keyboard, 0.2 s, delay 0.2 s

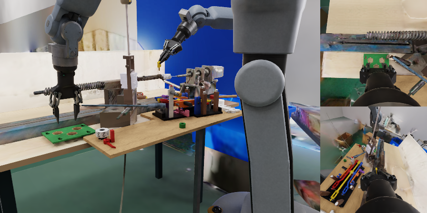R 0 78 1128, -59 71 -39, -74 -28 62, 7. L -315 246 799, -12 98 13, 75 0 66, 57. Camera 307, 0 25 97, 100 0 0

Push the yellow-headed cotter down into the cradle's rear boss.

R> d15 f18 s18 k5 e5 j1 x7
